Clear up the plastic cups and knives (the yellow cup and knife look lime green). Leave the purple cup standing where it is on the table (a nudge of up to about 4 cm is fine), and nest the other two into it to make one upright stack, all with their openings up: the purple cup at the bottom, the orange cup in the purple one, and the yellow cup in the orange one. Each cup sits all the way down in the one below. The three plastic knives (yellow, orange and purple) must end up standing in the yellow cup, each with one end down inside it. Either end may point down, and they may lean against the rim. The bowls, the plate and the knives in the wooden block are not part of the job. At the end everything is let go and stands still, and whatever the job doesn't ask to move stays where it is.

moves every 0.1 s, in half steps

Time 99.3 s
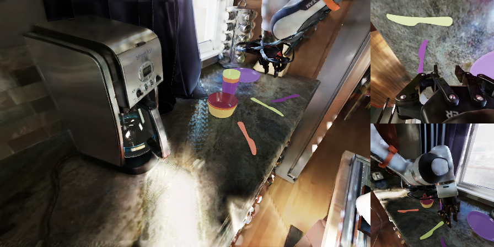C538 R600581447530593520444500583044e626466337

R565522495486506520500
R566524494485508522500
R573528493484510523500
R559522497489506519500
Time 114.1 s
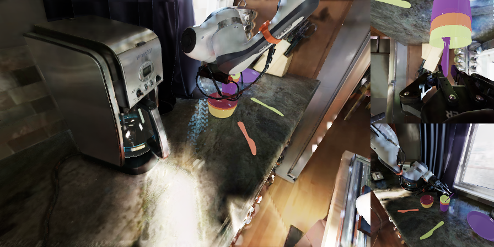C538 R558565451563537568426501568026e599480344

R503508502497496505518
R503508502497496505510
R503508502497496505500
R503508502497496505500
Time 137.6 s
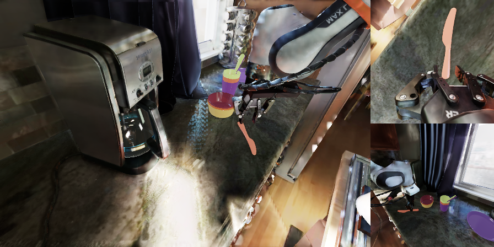C538 R557600381501600501400501493045e627462320

R487506502
R487502502
R487498502
R487498502
R487498502
R487498502
R487498502
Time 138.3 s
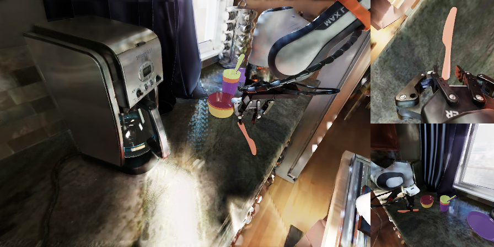C538 R557601381501600501400501493045e626462320

R487498502
R489498503
R494498503
R496500502
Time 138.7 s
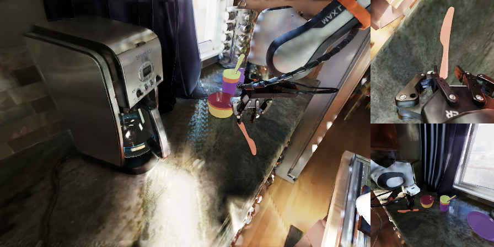C538 R556600381500600500400500492045e626462321

hold
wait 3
R500506500
R500510500
R500520500
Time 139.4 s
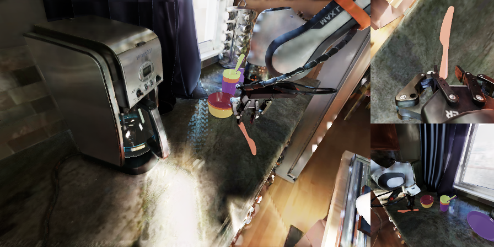C538 R556601381500600500400500492045e625462321

R500528500
R501530498
R501530498
R502524497500500500491
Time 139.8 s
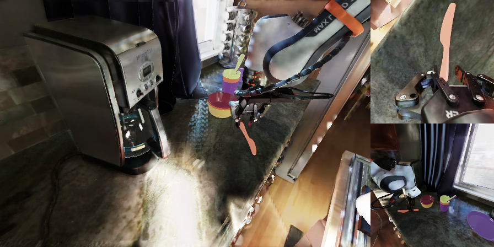C538 R555604381500600500400500492045e623463323

R504518498500500500491
R504514498500500500486
R504510498500500500493
R504508498500500500494
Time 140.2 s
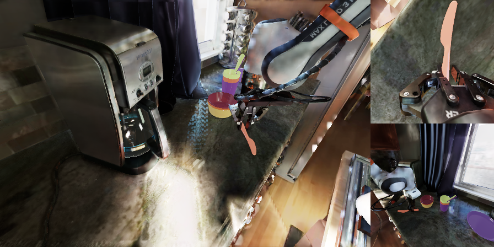C538 R555607381500600500400500492028e622464325

R504506498
R503504499
R503502499
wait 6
R504502498
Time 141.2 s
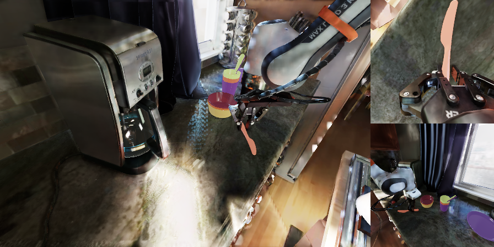C538 R555608381500600500400500492028e621464325

R504502498500500500472
R504502498500500500472
R504502498500500500475
R505496496500500500482
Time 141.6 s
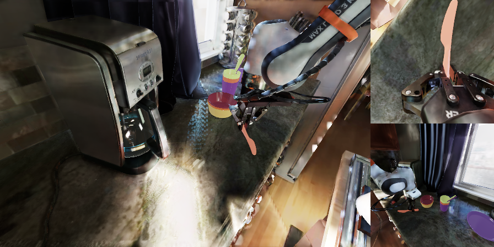C538 R555607382500600500400500492018e621464325

R505496496500500500482
R505496496500500500482
R505496496
R505496496
R505496496
R505496496
R505482496
R505468496
R502436504512508500490
R504408509522516498490
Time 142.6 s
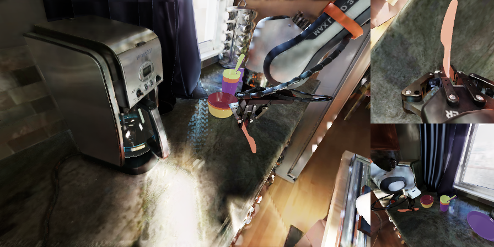C538 R555604383498600503400498493018e624463322

R509384521534524496490
R511372529540530495490
R515372543542532494490
R519378559545534493490
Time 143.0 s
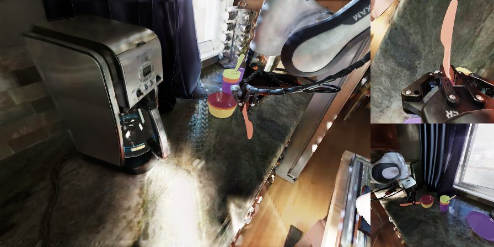C538 R554587387499598521400498505018e633461313

R519388575546536492490
R517394588545536489490
R512398596545536486490
R505402604545536486490
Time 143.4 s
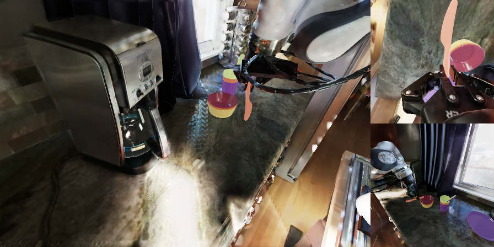C538 R557572398508591541402499520018e636460307

R501406611546536485490
R499412615546536485490
R494420619544536484490
R490426623544536484490
